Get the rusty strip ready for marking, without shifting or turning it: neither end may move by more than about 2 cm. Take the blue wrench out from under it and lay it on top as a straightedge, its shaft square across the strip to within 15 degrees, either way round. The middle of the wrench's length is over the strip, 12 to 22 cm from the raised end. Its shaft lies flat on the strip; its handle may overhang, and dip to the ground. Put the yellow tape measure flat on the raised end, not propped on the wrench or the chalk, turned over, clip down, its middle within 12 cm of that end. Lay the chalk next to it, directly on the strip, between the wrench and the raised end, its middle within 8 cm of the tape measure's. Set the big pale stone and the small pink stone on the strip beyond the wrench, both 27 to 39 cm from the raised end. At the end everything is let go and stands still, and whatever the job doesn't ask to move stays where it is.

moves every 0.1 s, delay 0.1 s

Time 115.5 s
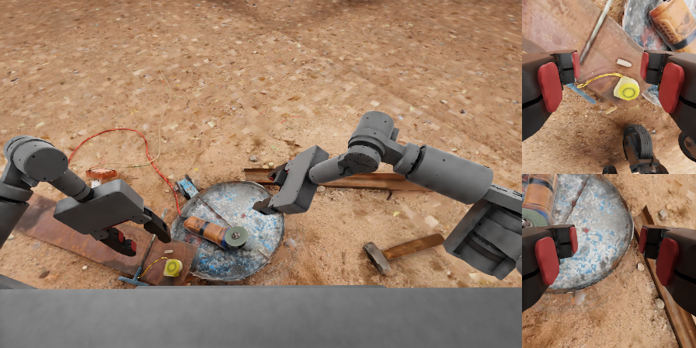C554 R502683363462584538543480588106e607594296 L403702324521598496595481526106e363616267 E500554

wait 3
B496500505
B491500510
B486500513
B482500516
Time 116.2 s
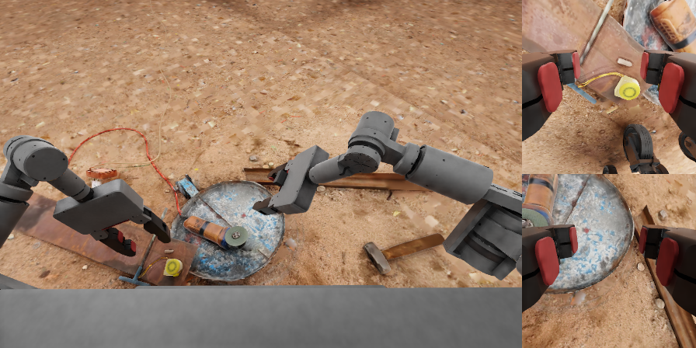C554 R502683363462584538542480588106e607594296 L403702323521598496595481526106e363616266 E500554

B480500518
B480500518
B480500519
B480500519
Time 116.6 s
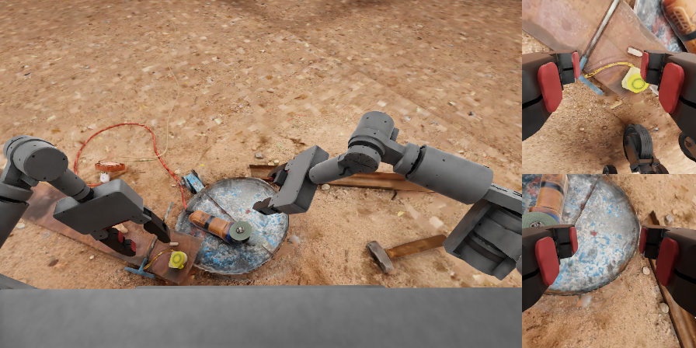C554 R506684370461584537541480589106e612594304 L407702329521598496594481528106e369617272 E500554

B480500519
B480500519
B480500519
B480500519
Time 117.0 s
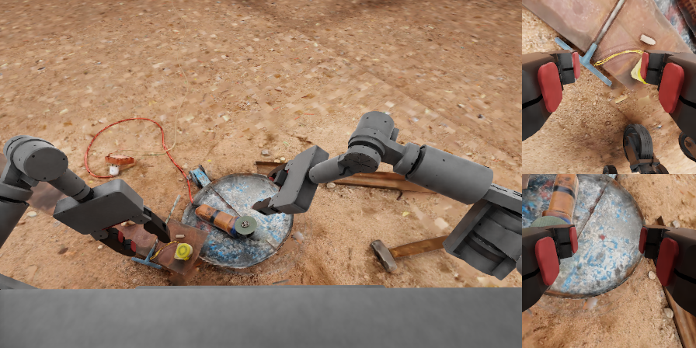C554 R507680367461584537542480589106e612590301 L408698328521598496594481527106e369613270 E500554

B480500519
B480500520
B480501519
B480501519
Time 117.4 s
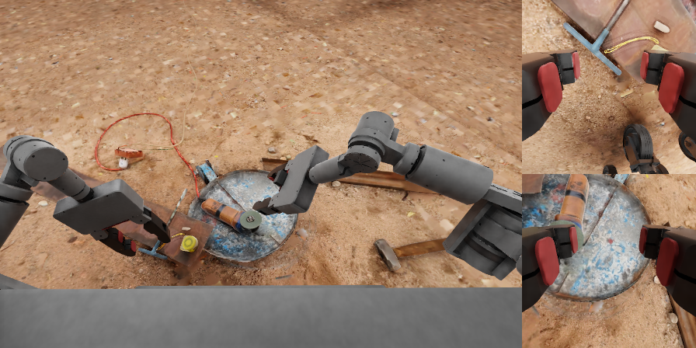C554 R502682366462584537542480589106e607593300 L403701327521598496594481527106e364615270 E500554

B480501520
B480500519
B480500519
B480500519
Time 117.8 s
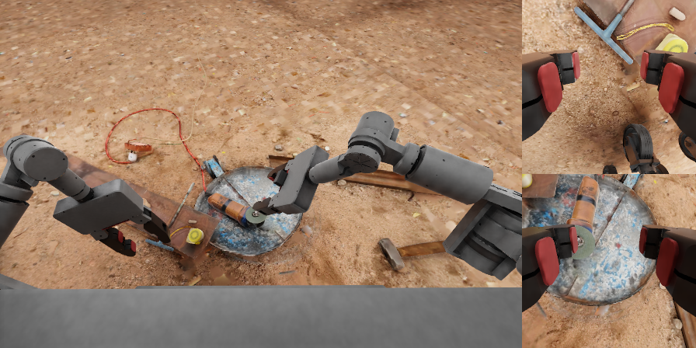C554 R503683364461584537541480589106e608594298 L404702324521598496594481527106e365616267 E500554

B480500519
B480500519
B480500519
B480501519
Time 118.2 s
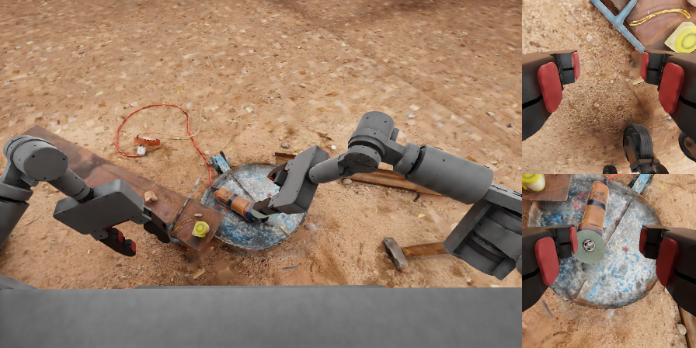C554 R503685366461584537542480589106e609596299 L405704326521598496594481527106e366618269 E500554

B480501519
B484501515
B489501510
B494500506
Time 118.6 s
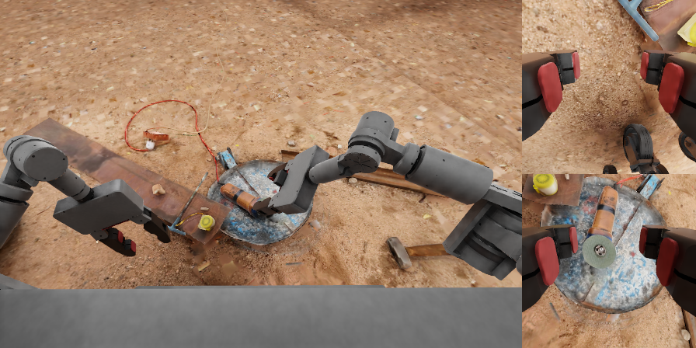C553 R505684366462584538543480588106e609594298 L405702327521598496595481526106e365617271 E500554

hold
hold
hold
hold
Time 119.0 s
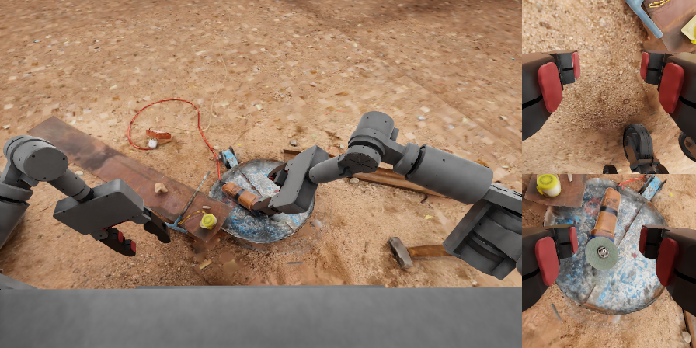C553 R508686368462584538542480588106e613597301 L409705329521598496595481526106e370619271 E500554

hold
L502502498500501499500e500502497
L511506492500501495500e500505491
L521510486499502491500e501510482
L530513479499502486500e502513475
L536511478501501482500e502515466
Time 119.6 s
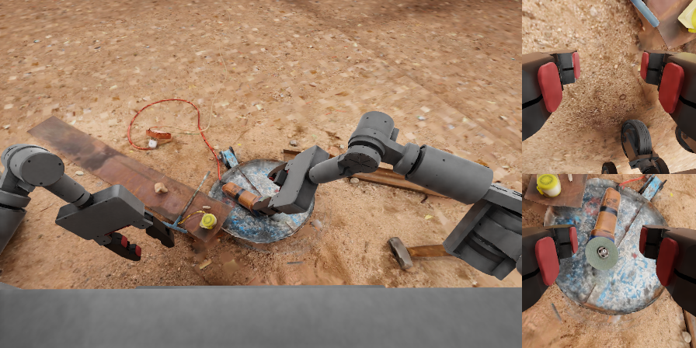C553 R509686368462584538542480588106e613597301 L417708324533594495592469524106e370622265 E500554

L538510477502500480500e502515459
L534507480505498479500e503514453
L526503486508495479500e505512447
L514502490510492481500e506508443
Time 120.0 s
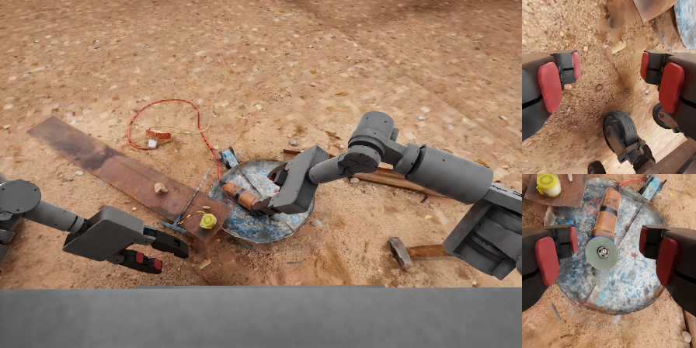C553 R508686368462584538542480588106e613597301 L431711316560580503578441522106e372627245 E500554

L499499496512489485500e506503440
L479499500514486490500e507498439
L459499502515484494500e508493438
L441500500515482500500e509488440
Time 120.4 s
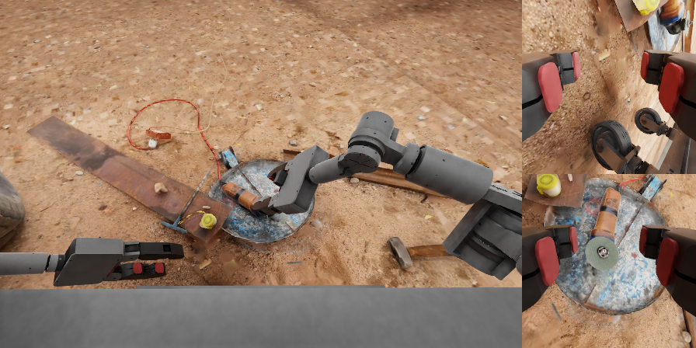C553 R508686368462584538542480588106e613597301 L426710316569567527563426521106e374628223 E500554

L427499496515482505500e510484442
L415498489513483509500e509480448
L411495484511484512500e509478454
L413493478509486514500e509478459
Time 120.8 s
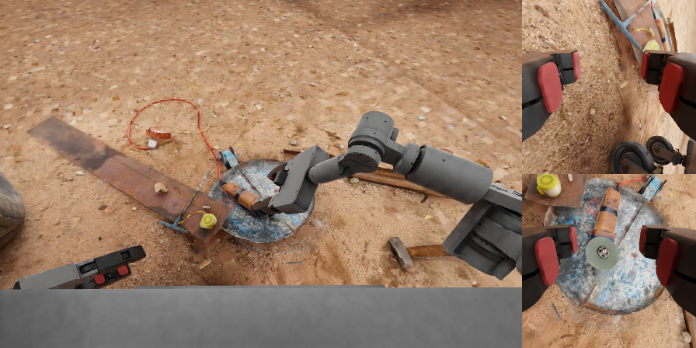C553 R508686368462584538542480588106e613597301 L388709313549563560567428521106e378620199 E500554

L421490477507488514500e509479466
L433489478505491513500e507482473
L450491482503494510500e505486481
L472494489502496506500e503492489
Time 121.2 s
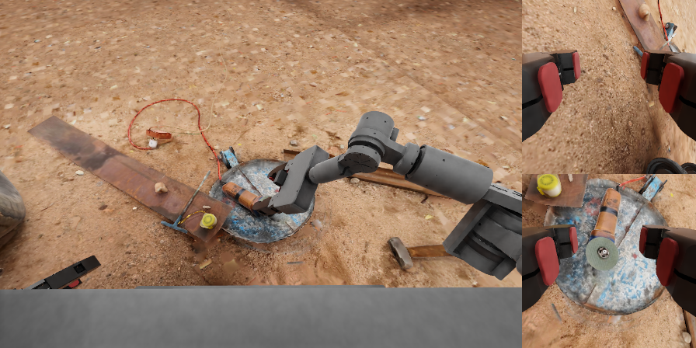C553 R508686368462584538542480588106e613597301 L359705304528565571576440526106e381613187 E500554

L490498496e502497496
L498501499
hold
hold
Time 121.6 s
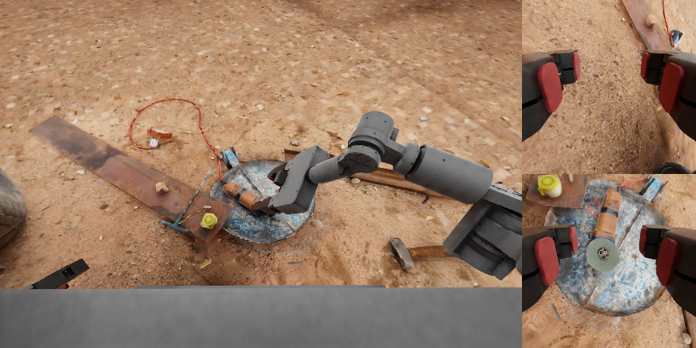C553 R508686368462584538542480588106e613597301 L356704303525565571577442527106e380610185 E500554

hold
L489511485496504505500e492496499
L458536449487514519500e476487497
L421553409478525532500e462478497
L397547389473531536500e456472499
L398526398474530531500e460473502
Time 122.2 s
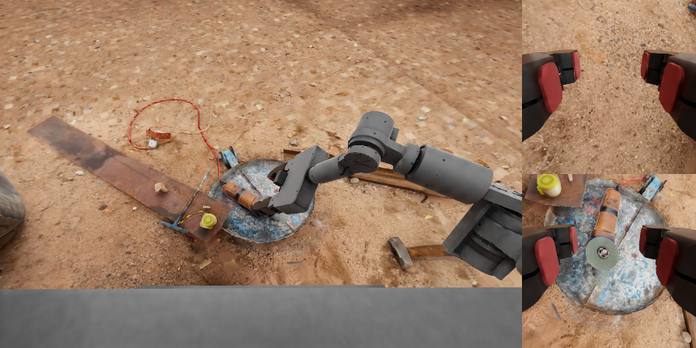C553 R508686368462584538542480588106e613597301 L328722270513589543598482508106e370604185 E500554

L429508433482521520500e474481503
L471501474493508508500e490492501
L495500496
hold
